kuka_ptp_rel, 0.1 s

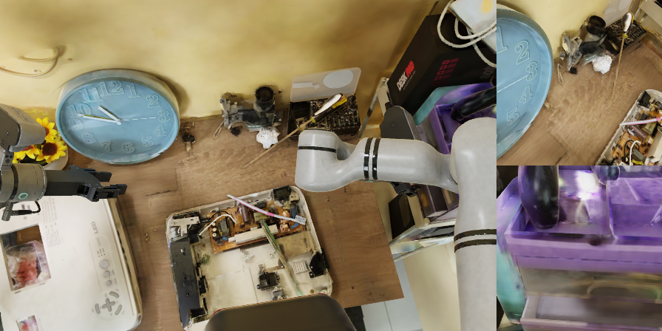R joints 75 82 -154 -83 -112 -109 -27, 334 -349 169, 5 -71 -71, -100 -8 0, 61. L joints -36 -76 72 75 93 106 -156, 375 221 252, 16 -58 -80, -70 -64 32, 43. Camera 109 12 962, 34 -5 -94, -16 -99 0

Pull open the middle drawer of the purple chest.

R: PTP_REL {A1 -0.14, A2 -0.13, A3 -0.03, A4 -0.09, A5 -0.08, A6 0.11, A7 -0.06}
R: GRIP(61.8)
L: GRIP(44.0)
